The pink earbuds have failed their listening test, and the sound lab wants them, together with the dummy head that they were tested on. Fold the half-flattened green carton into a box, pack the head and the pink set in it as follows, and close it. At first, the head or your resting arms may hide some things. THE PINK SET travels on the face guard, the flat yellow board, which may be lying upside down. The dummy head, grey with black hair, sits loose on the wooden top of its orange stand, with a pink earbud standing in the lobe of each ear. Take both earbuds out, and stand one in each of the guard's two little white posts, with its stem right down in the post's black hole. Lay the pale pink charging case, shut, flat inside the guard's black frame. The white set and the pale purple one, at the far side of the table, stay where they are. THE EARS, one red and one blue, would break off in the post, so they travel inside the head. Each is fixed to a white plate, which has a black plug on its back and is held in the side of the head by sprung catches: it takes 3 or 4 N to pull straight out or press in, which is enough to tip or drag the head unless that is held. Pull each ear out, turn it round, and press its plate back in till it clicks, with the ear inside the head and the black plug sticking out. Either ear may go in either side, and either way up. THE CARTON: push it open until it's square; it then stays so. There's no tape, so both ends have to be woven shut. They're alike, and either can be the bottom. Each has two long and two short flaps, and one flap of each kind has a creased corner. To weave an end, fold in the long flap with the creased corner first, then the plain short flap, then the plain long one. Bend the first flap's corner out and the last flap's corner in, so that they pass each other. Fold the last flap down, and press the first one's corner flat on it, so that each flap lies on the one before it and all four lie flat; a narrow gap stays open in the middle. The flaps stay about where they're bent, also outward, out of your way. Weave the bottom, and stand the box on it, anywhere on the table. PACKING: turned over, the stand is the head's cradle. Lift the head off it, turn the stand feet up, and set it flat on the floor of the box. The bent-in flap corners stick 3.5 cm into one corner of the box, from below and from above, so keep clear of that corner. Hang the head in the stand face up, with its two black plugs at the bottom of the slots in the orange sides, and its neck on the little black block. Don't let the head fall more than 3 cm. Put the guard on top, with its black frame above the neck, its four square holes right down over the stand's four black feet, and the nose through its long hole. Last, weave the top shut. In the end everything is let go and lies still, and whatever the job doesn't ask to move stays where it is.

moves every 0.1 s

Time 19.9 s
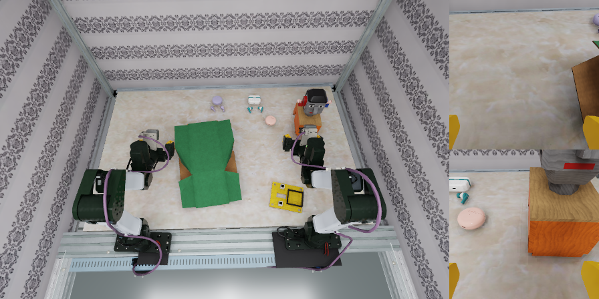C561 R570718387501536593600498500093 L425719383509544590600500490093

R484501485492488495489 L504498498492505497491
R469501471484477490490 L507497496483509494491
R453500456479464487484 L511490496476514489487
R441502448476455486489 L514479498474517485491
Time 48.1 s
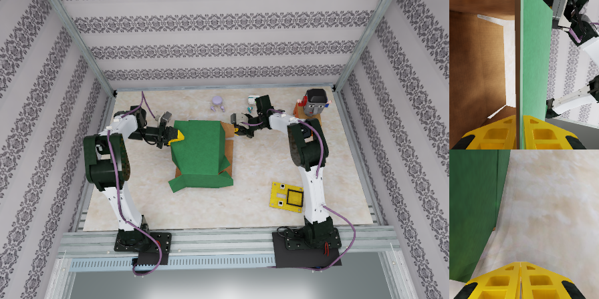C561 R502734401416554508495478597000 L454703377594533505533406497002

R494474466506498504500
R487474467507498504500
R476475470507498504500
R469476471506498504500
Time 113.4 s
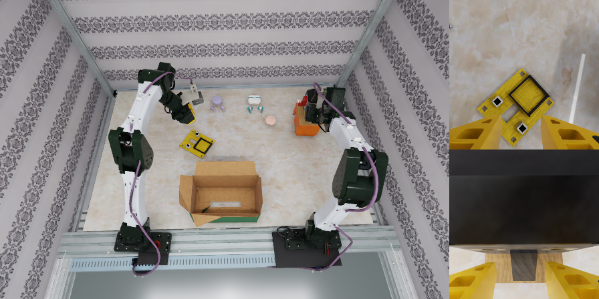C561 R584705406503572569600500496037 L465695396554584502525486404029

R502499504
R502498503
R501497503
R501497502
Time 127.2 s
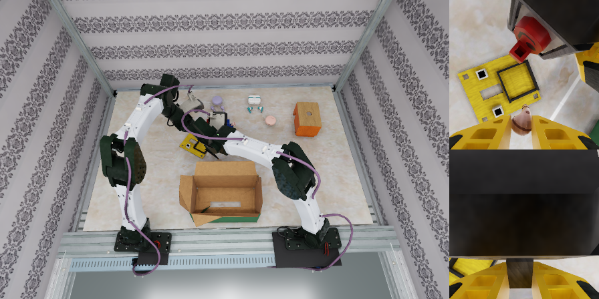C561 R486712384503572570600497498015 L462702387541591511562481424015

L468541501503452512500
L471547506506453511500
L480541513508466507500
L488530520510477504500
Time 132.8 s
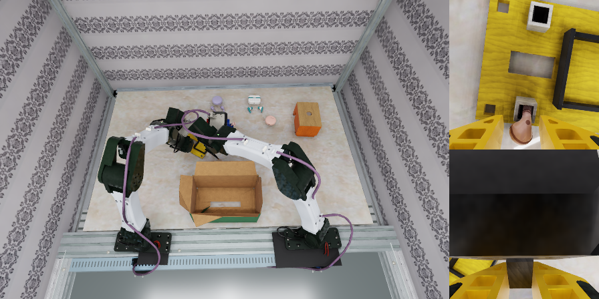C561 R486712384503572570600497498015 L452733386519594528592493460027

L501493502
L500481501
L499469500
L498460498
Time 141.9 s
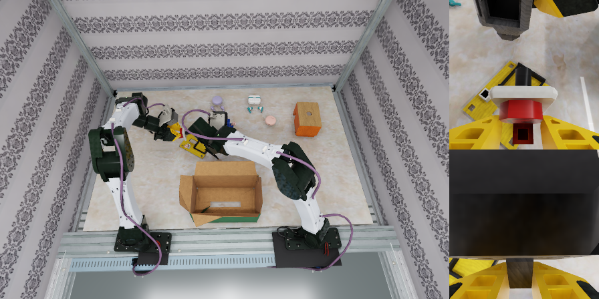C561 R486712385504571571600497498015 L450708387581559502506495400029

L434514459506481493490
L435517462507479493490
L436519461507477493490
L436520461507474494490
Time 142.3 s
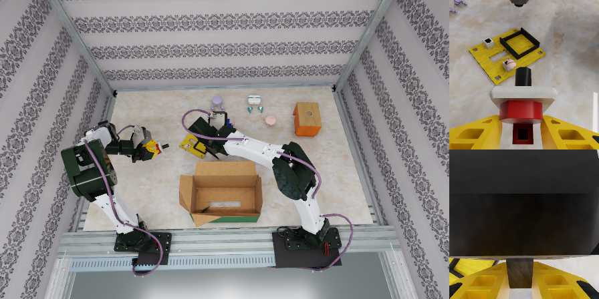C561 R485712384503571570600498498015 L425714369580552529536495407029

L436520460508471494490
R500502499 L454524472507478496490
R500502499 L471529483507486498490
R501502500 L489533495505496499490
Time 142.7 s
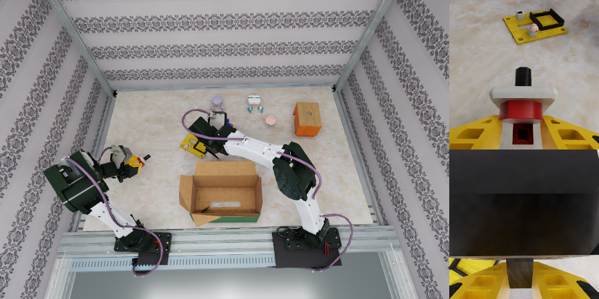C561 R485712384502572570600499499015 L409719360572548551559498419029

L497538498503500499490
L499536499
L500531497
L501521496
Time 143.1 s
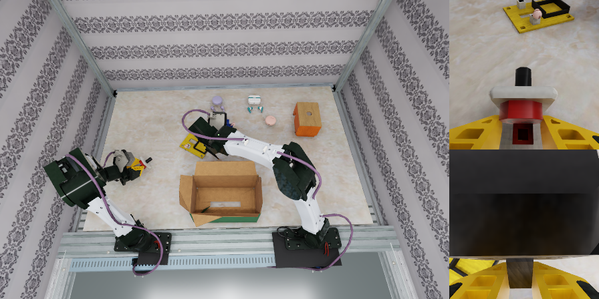C561 R485712384502572570600498499015 L408727360571547552558503419029

L501515496498500497490
L503514494497500496490
L504513493496500495490
L504513493496500495490
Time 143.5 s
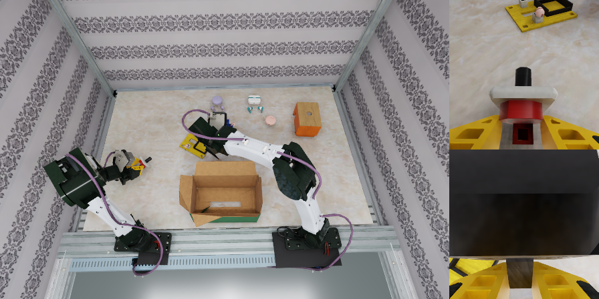C561 R485712384502572570600498499015 L408728361571547553558505419029

L504513493496500495490
L504511493496499496490
L502506495497499497490
L500502498
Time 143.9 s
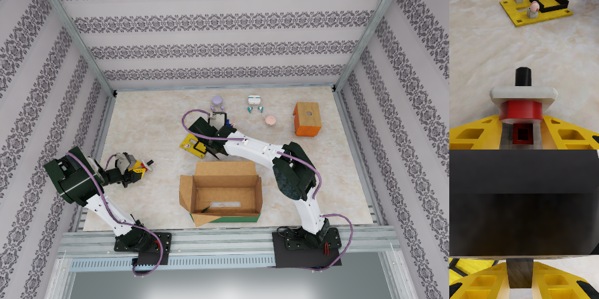C561 R485712384502572570600498499015 L409731359572546552558500419029

hold
hold
hold
hold
L500499501500500500528
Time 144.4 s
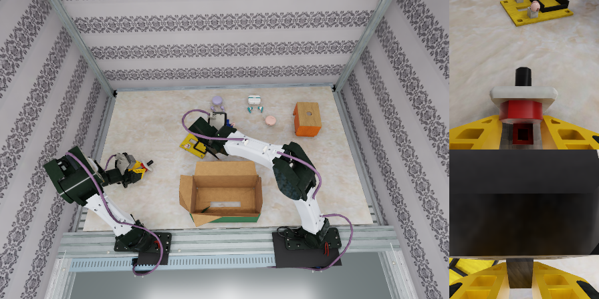C561 R485712384502572570600498499015 L409731359572546552559499419030

L500499501500500500528
L500499501500500500524
hold
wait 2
L494490497
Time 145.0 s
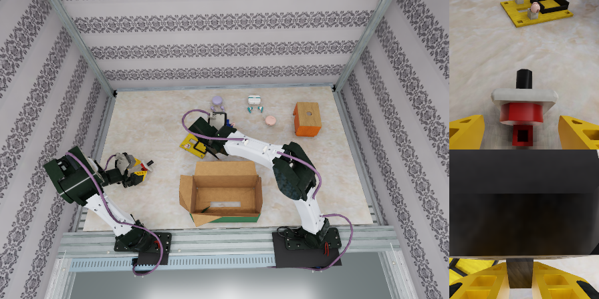C561 R485712384502572570600498499015 L409730359572545552559499419056

L489480493
L485472490
L486467487499502501500
L501475491478510507495
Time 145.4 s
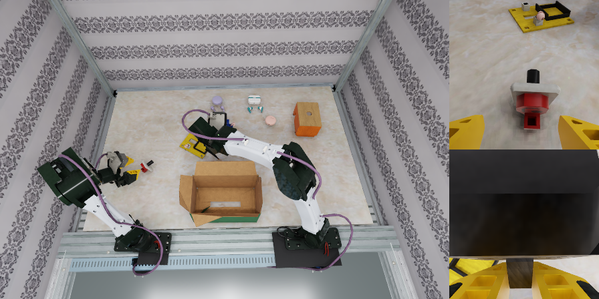C561 R485712384502572570600498499015 L403725358572545553560497420055

L514483496458517512495
L523491499443521523492
L526499493433519531495
L521509485432512543493
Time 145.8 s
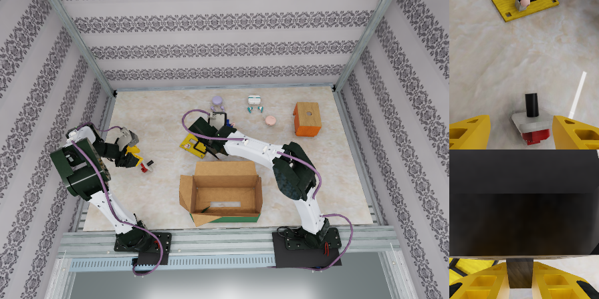C561 R485712384502572570600498499015 L411719367566574512543476413046

L513515479434508554495
L506512479448505566492
L500506484461505575494
L494501489480504581492
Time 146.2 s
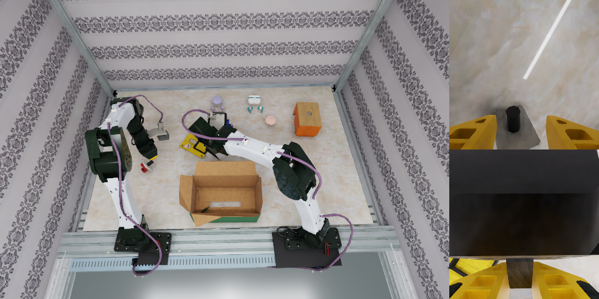C561 R485712384502572570600498499015 L421723368524592470548462421037

L490498496495504584495
L480495497501502563500
L473492500504500542500
L468490502504497525500
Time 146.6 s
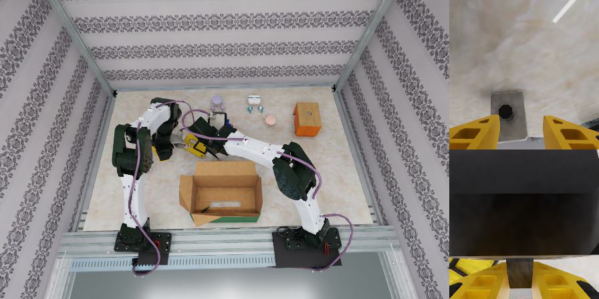C561 R485712384502572570600498499015 L427726367468588465556488418032

L471490501502498518500
L479491499500500513500
L484492498499502511500
L487493498499502509500
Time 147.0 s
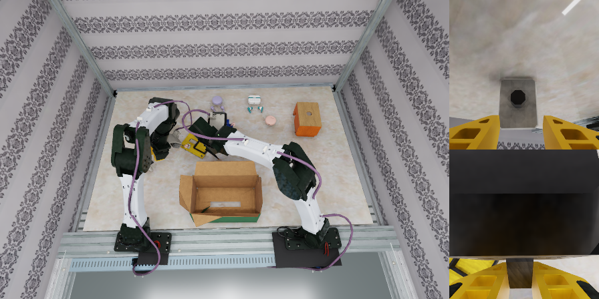C561 R485712384502572570600498499015 L422724367460585466560496420032

L490495500499502507500
L493497500499502504500
L496498501
hold
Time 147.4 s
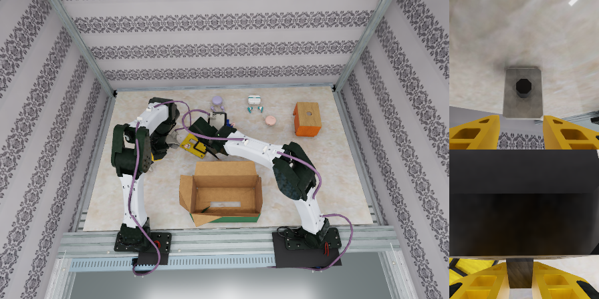C561 R485712384502572570600498499015 L420723367455583466559498419032

hold
hold
hold
L501502500
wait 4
L500507498
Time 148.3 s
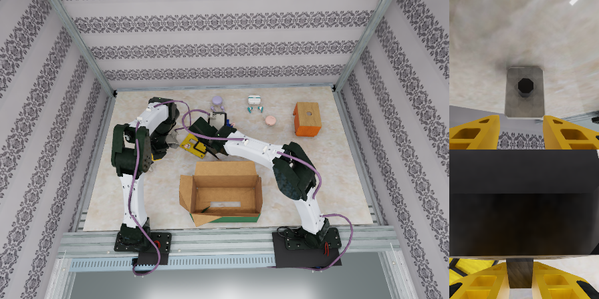C561 R485712384502572570600498499015 L419723367455582466559499419032

L499514496
L497520494
L496523494
L496521496
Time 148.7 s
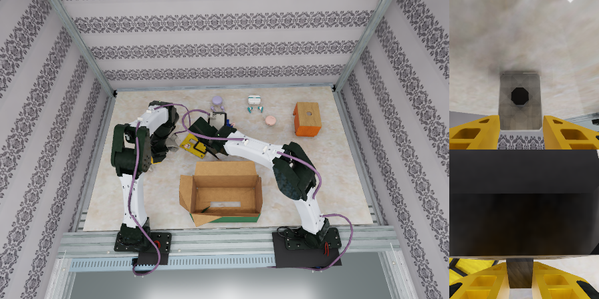C561 R485712384502572570600498499015 L418727365455582464559497419032

L497518499
L498514499
L498513499
L497512498
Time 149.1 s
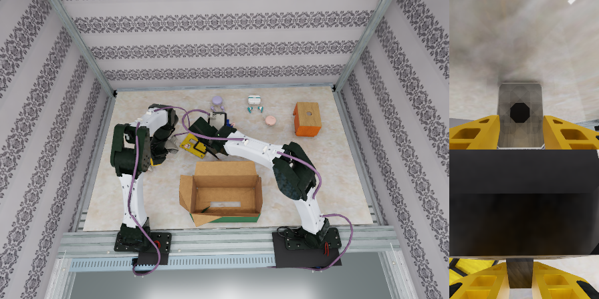C561 R485712384502572570600498499015 L417730364455582464559497419032

L496513497
L495512497
L496510499
L498507500
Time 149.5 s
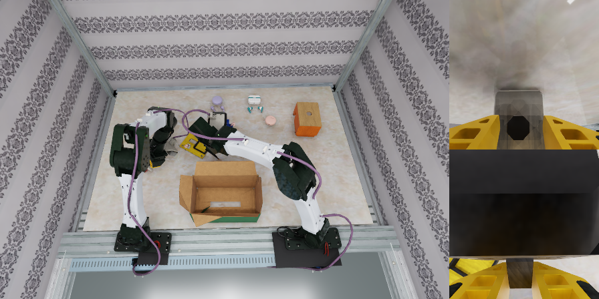C561 R485712384502572570600498499015 L416733363456582464559496419032

L499505501
L499504500
L499504499
L499503499
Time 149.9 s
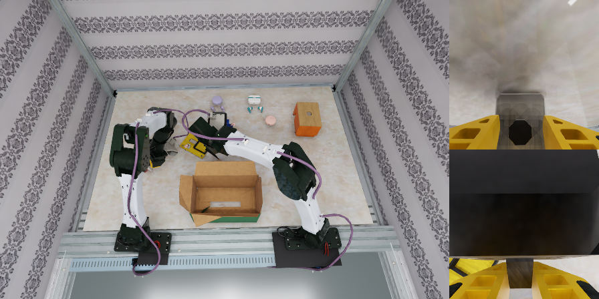C561 R485712384502572570600498499015 L416734363456582464559497419032

L499502499
hold
L500498502
L500497502
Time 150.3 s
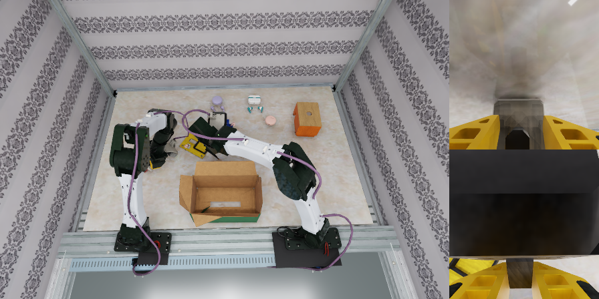C561 R485712384502572570600498499015 L416735363456582465559497419032

L500496501
L500496501
L500496501
L500496501
L500496501501500500468
L500497501501500500468
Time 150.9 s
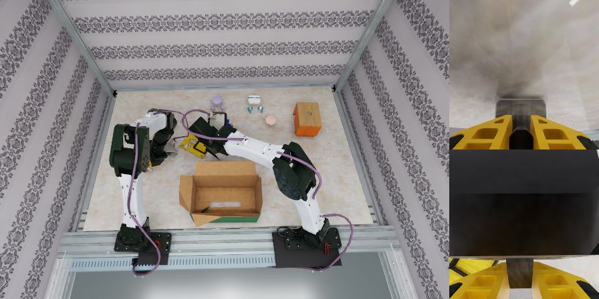C561 R485712384502572570600498499015 L416734363455582465558498419013

L501497500501500500487
L501498500501500500487
L500499500500500500487
hold
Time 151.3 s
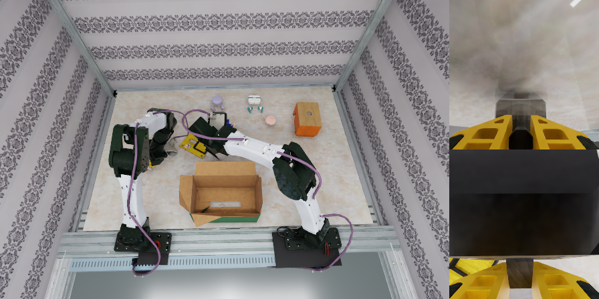C561 R485712384502572570600498499015 L416734363455583466558498419013

hold
L500484499
L500467499
L503455501502495499490
L506448504505490498490
L515459508510473496490
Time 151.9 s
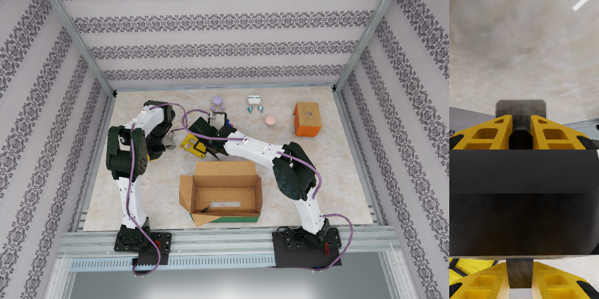C561 R485712384502572570600498499015 L417722366457585470561503421013

L524473509514457492490
L531484511516445489490
L535490512515439486490
L539493515512435485490
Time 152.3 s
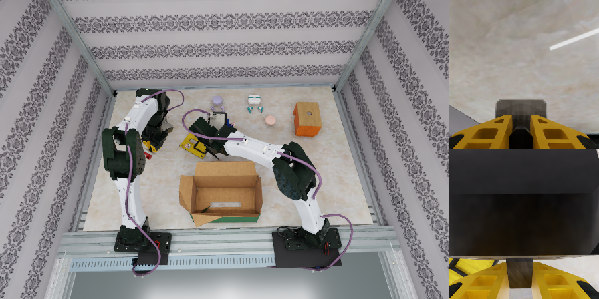C561 R485712384502572570600498499015 L423715372477594474590510458013

L541494518509433483490
L543496520504431481490
L544498521499431480490
L545500523493431478490
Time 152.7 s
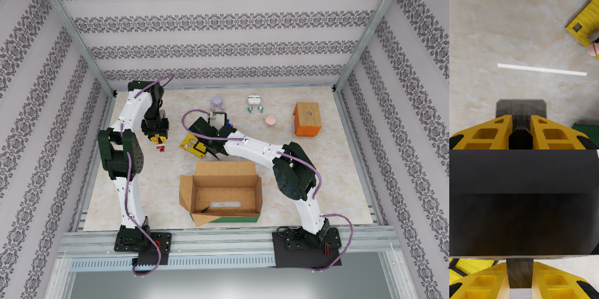C561 R485712384502572570600498499015 L431710378506598481598498519013

L547500526489431476490
L547498528485432474490
L548495530483433472490
L549493534479435470490
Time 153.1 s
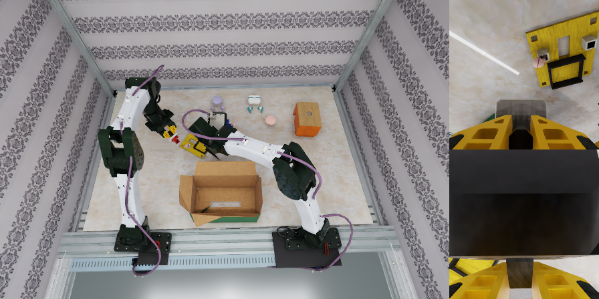C561 R485712384502572570600498499015 L441707383535593486566486574013

L550492539477437468490
L550493540476445468490
L549494538476453469490
L548496530482468476490
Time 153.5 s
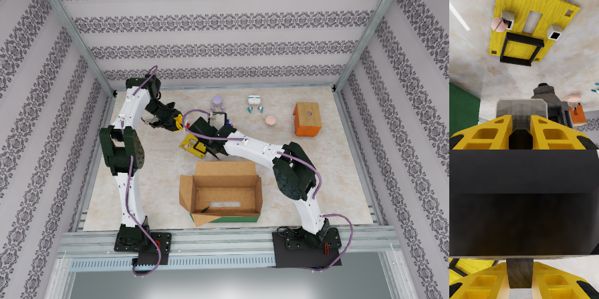C561 R485712384502572570600498499015 L452704390560580495517493598013

L548499523489481482490
L549502516493490487490
L551504512496495489490
L537506510497496491490
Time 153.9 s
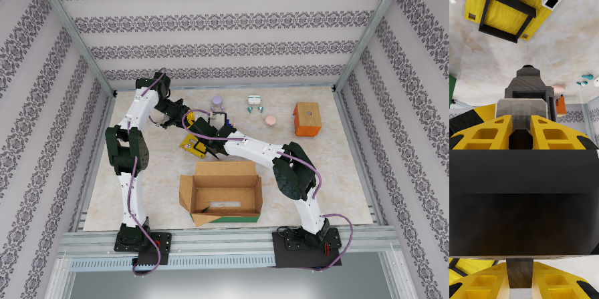C561 R485712384502572570600498499015 L464703392565576498506497600013

L523507510497497491490
L513507509497497492490
L510506509497498492490
L510506508498498493490
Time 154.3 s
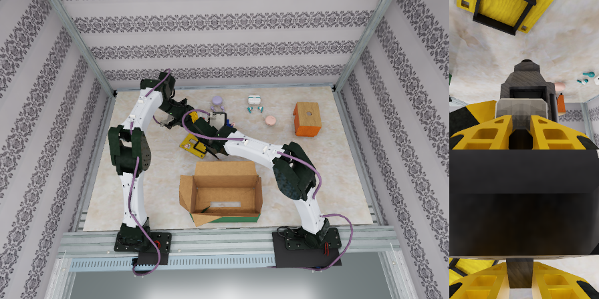C561 R485712384502572570600498499015 L466703393566575499504498600013

L509506508498499493490
L508507507498499494490
L506507504498500495490
L504504503499500497490
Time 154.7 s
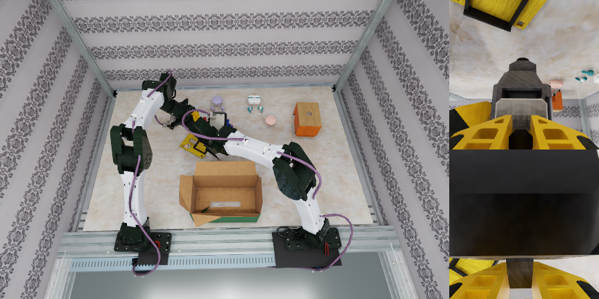C561 R485712384502572570600498499015 L468705394570572498503499600013

L502500501
hold
hold
hold
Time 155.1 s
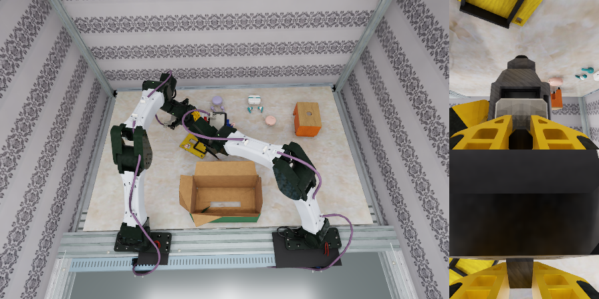C561 R485712384502572570600498499015 L469705395571571498503499600013

hold
L500503499500500495490
L501507498499499490490
L500506498499499491490
L501500501502499490490
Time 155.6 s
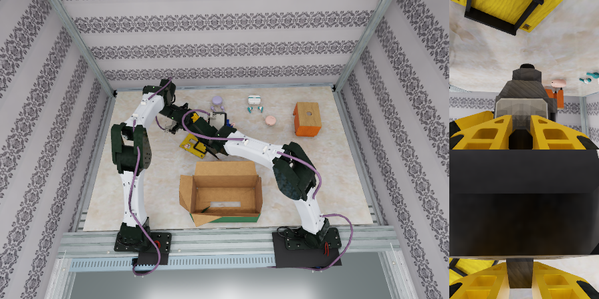C561 R485712384502572570600498499015 L469710393574567496503503600013

L504494503504499489490
L504495501503500490490
L506492501503500493490
L507489502504500496490
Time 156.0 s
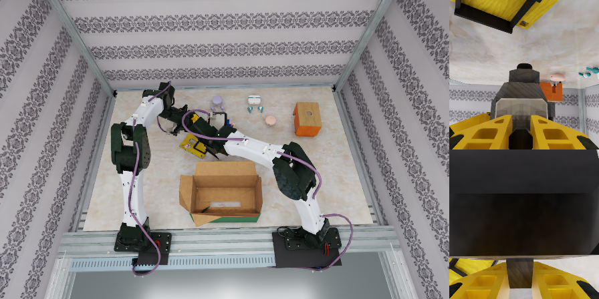C561 R485712384502572570600498499015 L470712394579561497502502600013

L508490500504500497490
L507490499503500497490
L505489499503500498490
L503488499503500499490
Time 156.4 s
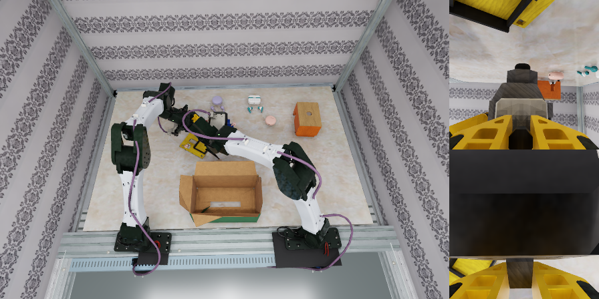C561 R486712384503572570600498499015 L470712394581559498501503600013

L503488498503500500490
L503488498503501500490
L503489498503501500490
L502488498503501500490
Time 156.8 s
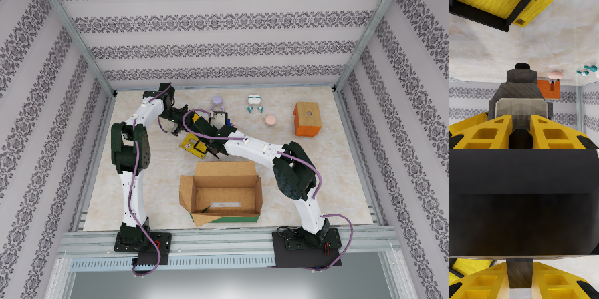C561 R486712384503572570600498499015 L470712394581559498501502600013

L502489498503501500490
L502491498
L501496499
hold
